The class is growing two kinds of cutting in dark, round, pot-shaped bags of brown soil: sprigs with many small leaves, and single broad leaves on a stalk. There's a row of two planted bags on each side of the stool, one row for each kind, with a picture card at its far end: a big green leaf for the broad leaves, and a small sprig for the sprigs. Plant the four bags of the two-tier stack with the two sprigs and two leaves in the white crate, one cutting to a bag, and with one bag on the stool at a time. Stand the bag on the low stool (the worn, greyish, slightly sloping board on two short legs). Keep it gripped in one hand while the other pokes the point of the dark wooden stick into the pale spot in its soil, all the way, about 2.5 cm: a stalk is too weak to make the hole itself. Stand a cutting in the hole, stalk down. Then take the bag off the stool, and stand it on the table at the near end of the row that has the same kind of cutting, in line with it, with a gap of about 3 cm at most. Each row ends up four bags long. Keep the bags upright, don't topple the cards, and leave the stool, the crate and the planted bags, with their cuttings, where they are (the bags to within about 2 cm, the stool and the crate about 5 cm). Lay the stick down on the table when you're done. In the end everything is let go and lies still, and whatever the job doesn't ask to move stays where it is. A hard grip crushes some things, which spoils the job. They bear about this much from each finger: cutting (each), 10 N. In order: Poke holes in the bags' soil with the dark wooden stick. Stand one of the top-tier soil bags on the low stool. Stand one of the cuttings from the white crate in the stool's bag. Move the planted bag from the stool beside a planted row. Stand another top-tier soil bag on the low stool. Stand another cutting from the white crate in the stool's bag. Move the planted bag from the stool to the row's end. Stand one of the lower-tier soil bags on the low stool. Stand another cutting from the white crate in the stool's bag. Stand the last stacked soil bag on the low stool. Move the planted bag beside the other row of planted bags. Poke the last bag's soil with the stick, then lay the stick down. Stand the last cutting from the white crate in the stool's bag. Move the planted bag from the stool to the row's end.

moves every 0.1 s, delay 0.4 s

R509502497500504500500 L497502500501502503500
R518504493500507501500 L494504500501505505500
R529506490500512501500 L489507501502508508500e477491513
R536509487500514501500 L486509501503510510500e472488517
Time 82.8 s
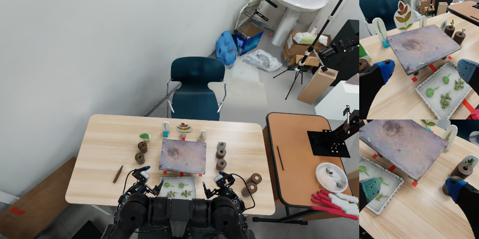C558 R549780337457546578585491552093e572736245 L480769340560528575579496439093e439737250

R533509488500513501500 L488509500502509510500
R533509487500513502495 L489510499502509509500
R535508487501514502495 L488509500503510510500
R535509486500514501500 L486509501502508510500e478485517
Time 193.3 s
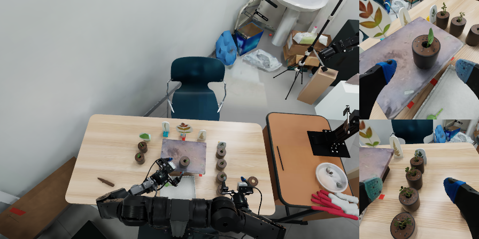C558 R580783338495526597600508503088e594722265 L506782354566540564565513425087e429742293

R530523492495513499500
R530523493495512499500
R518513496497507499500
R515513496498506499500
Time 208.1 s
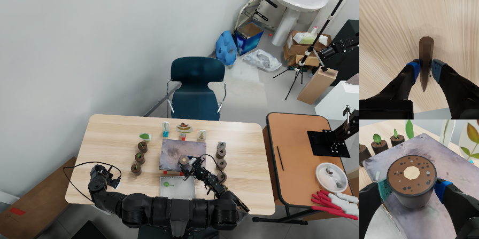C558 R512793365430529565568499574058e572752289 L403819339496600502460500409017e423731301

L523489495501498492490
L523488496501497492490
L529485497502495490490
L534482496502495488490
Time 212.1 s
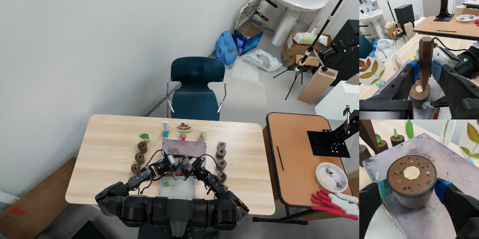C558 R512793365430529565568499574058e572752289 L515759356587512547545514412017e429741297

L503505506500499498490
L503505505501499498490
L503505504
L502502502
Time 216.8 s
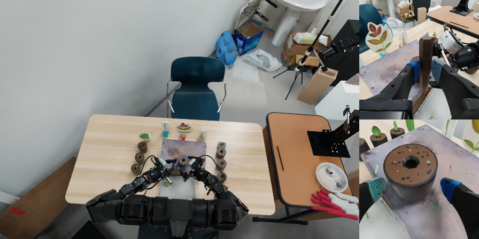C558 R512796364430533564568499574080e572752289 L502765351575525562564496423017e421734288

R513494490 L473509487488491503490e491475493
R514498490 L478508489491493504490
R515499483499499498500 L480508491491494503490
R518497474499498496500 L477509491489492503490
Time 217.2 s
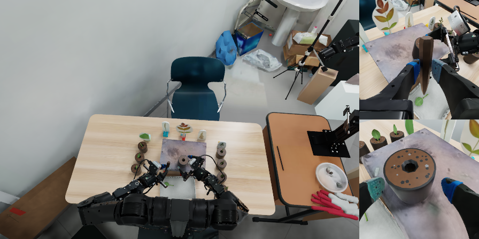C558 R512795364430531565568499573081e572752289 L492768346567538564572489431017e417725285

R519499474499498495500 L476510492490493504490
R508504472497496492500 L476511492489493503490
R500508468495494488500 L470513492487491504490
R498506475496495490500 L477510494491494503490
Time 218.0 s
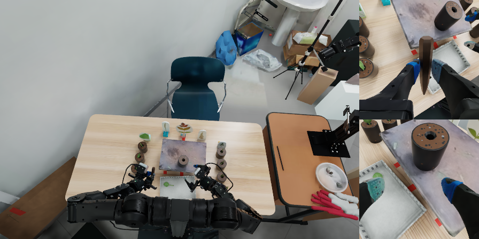C558 R520795348432543559563495578081e583744279 L473777340548562562586479454017e413709285

R493510482496494487461 L471516497488491503490
R491506484496495490474 L474513499491493504490
R489505488496495491493 L476512502491493504490
R486506490496494489500 L472518504490493506490
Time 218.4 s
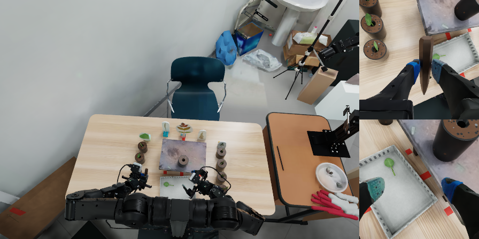C558 R518798340435556551556490582075e584743278 L463782339539572557591478466017e413705286

R488503494498495493500 L481513503494495504490
R493499498 L492504502
Re498502496
Re498502496
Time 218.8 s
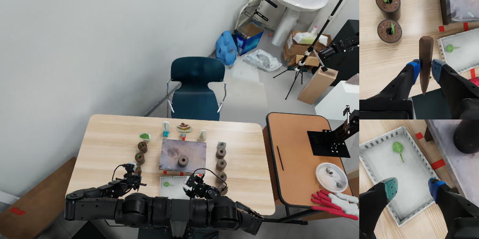C558 R516803333443570542549488587043e583744278 L453788338529582549595479478017e413704286

hold
hold
hold
hold
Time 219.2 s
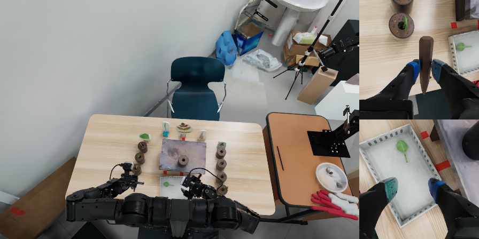C558 R513803333444573540545487588043e582745279 L449791339524585547597482482017e413706286

hold
hold
hold
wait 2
R491505496498497493500 L492506503498500501490
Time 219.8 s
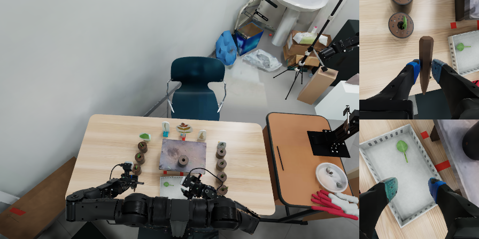C558 R513803333444573540545487588043e581746279 L449791339525585547597482482017e413706286

R481510491495493486500 L484511506497499502490
R474507494495491487500 L473516510497498504490
R478505501497493489500 L469518513497498505490
R484507504498495489500 L468519512496498506490
R482508505497495489500 L469519511495498506490
R481508506496495490500 L468519510494498505490
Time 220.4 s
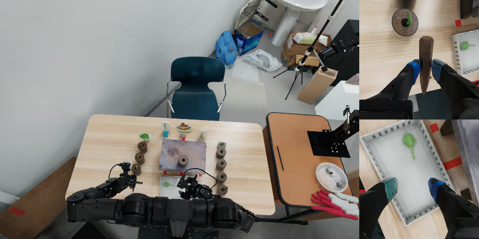C558 R509806330451581532538487591043e577749282 L446794339524587544597482483017e413709286

R480507508497495490500 L466520510494497505490
R488505505498497493500 L477512507497498504490
R487505507498496493500 L477512504494498504490e508521501
R485508509497496491500 L473517502490499505490e511527505
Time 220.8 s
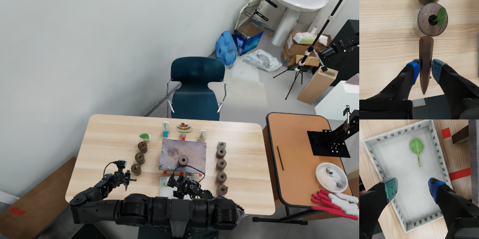C558 R502808331462589524529487595043e567754289 L435802343517591537598487486017e414717285

R480506511497496491500 L468519502489496505490
R484505509497496492500 L468517499486497506490
R488506508498497493500 L467516498484498506490
R494504505499498496500 L474522495485498505490
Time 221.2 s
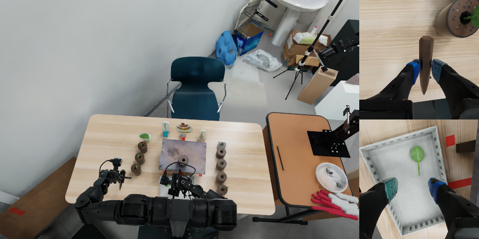C558 R496811334471594519522488597043e557756295 L425808345511595529599492488017e417725287

R499502502 L478526495487498505490
R502501501 L488525495492499503490
Re503497508 L494521498496498501490
Re503497508 L496512498499498501526
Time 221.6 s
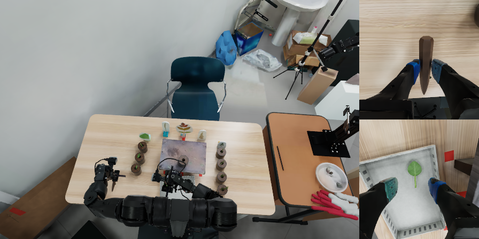C558 R489813337479597514516490598043e547756302 L414815345503599510600498491017e423734295

R503501503 L497504497499499501526
R503501501 L498501498499500500520
L498501498
L499500498
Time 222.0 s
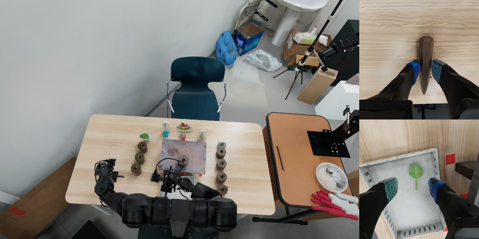C558 R488813337479597513515490598043e546755303 L410824344500600501600500493019e430739305

L500501499
hold
L499491498
L500483499
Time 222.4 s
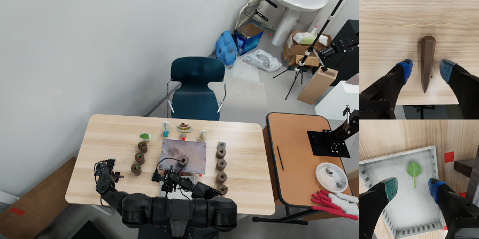C558 R490813337480597513515490598043e547755304 L410825344501600501600500493041e431739306

L500476501
L501478503
L502481502
L502485502
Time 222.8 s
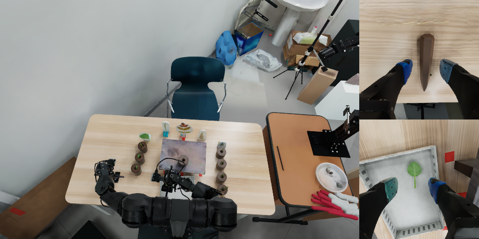C558 R490813337481597513515490598043e547755304 L409823343500600500600500493041e430739304

L500487501
L500492501
L500493501
L501493501
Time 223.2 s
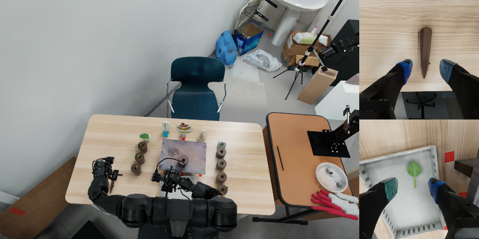C558 R490813337481597513515490598043e547755304 L409815343500600500600500493041e424735299

L500492501
L499492501
L500492500
L500494501
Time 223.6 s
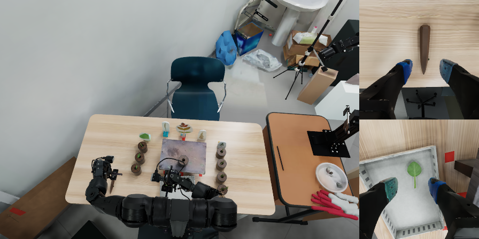C558 R490813337480597513515490598043e547755304 L410812343500600500600500492041e423733298

L500497501
hold
hold
hold
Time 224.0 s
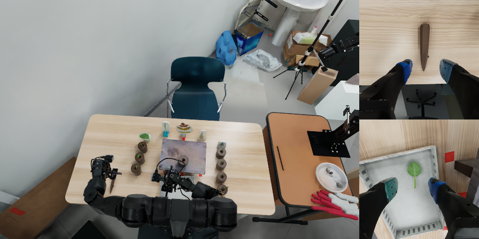C558 R490813337480597513515490598043e547755304 L409809343500600500600500493041e422732297

R500503501
R500506501
R501508501499499499500
R500506500
R498505501
R497506500
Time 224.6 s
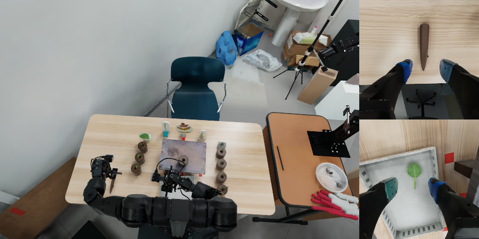C558 R489813337480597513515490598043e547755304 L410809343500600500600500493041e421732297

R499507500
R499505500
R498505499
R498506500500498499500
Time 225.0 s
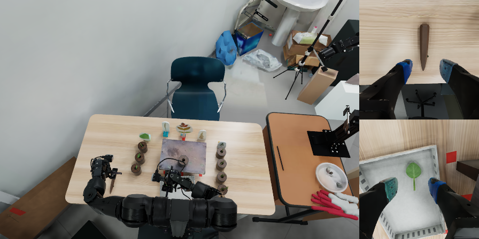C558 R490816338480597512516491598043e546754304 L409809343500600500600500493041e421732297

R498506499
R498505500
R498505499
R498506499
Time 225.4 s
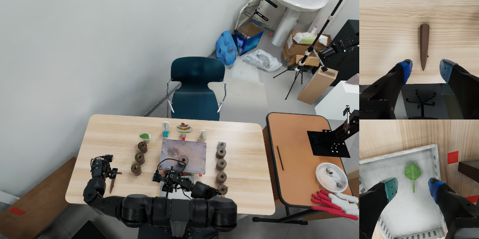C558 R490819338481597512515490598043e546754304 L409809343500600500600500493041e421731297

R497507499
R498505499
R499504499
R498504500
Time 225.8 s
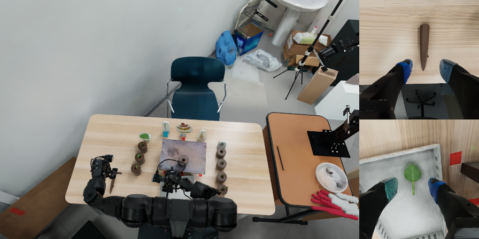C558 R490821338481597512514490598043e545754305 L409809343500600500600500493041e421731297

R498505499
R498505499
R498505499
R500500500
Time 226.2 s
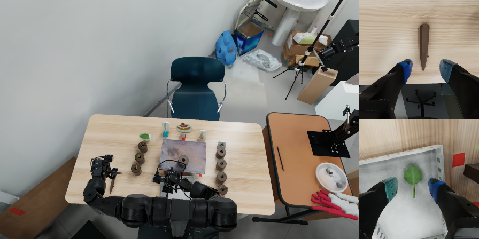C558 R490823338481597512514490599043e544754305 L409809343500600500600500493041e421731297

R500500500500500500500
hold
hold
R500502499
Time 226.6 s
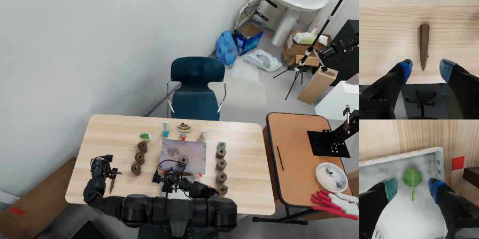C558 R489824339480597513514490599043e543754305 L409809343500600500600500493041e421731297

R500503499
R500503499500500500495
R501502499500500500495
R502502499500500499495
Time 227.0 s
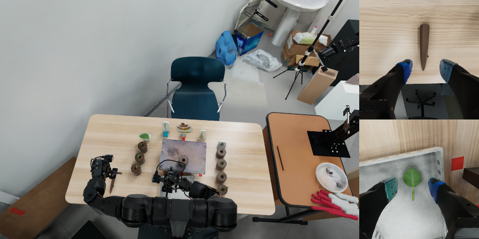C558 R489824339480597513514490599043e543754305 L409809343500600500600500493041e421731297

R501502499500500499495
R501502499500500499495
R502502500500500499495
R502502500500500499495
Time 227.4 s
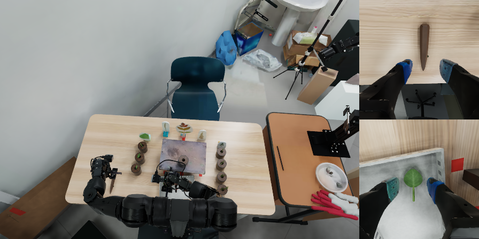C558 R489824339479597513514490599039e543754305 L409809343500600500600500493041e421731297

R502502500500500499495
R502501500500500499495
R502501500500500499495
R502501500
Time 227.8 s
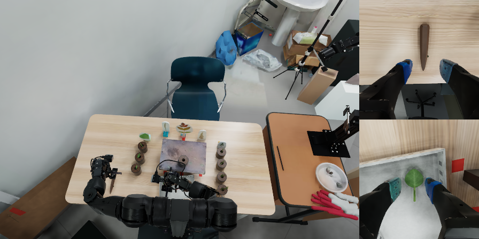C558 R488824339479597513513490599032e542754305 L409809343500600500600500493041e421731297

R502501500
R502501500
R502492500
R502483499
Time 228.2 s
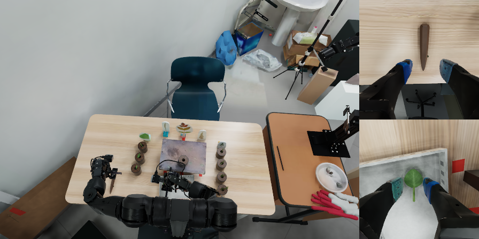C558 R488824339479597512513490599028e542754305 L409809343500600500600500493041e421731297

R498476498
R494473498500500503500
R495482499
R496492500
R497497500
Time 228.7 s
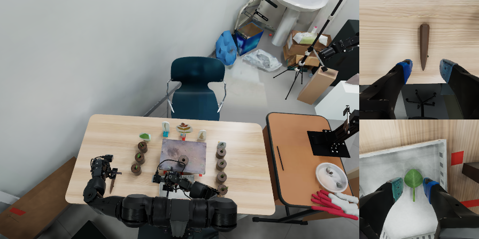C558 R491821338483598513513489599027e544754305 L409809343500600500600500493041e421731297

R498497500
R497497500
R498498500
R498498500
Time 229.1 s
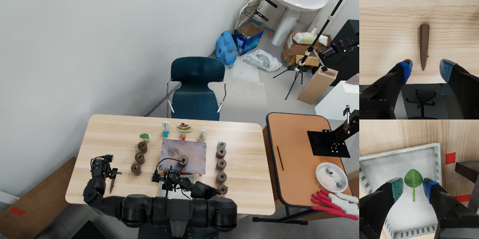C558 R490816338482597513513489599027e545754305 L409809343500600500600500493041e421731297

R498498500
hold
hold
hold
R501493502501501504500 L506497500503502499540
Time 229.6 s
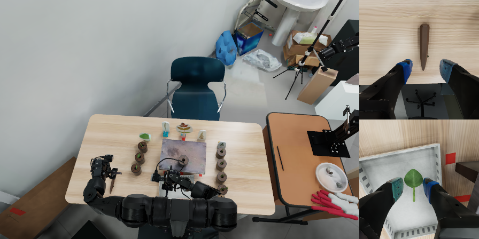C558 R489816338481597513514490599027e546754305 L409809343500600500600500493041e421731296

R503486503503502507500 L512494501506504497540
R507476506505503511500 L522488502510507495534
R508469507506504515500 L530485503512509493515
R509464509508505517500 L535483502513511492505
R509464508508505517500 L537483502514511492500
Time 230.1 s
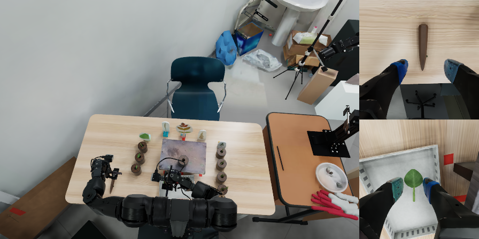C558 R490814339478597514515489598027e548754304 L411808343501600503600499492064e420730295

R505478504505503511500 L523490500508507495500
R506480505505503511500 L523491499508507495500
R507475506506504515500 L529488501512508493500
R512471509507506517500 L537485501514511491500e497486491
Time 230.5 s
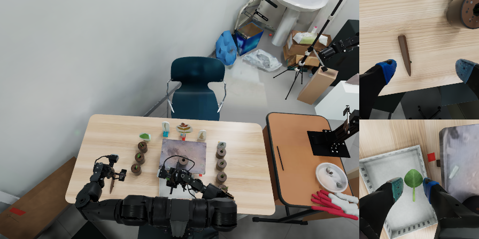C558 R493802342461589525523483596027e559754300 L422802345512597520598492480087e416723288

R511472508507506517500 L538486500514511491500e498489493
R511475508507505517500 L537486500514511491500
R511477508507505517500 L536487500513511491500
R512480508507506516500 L536488500514511491500
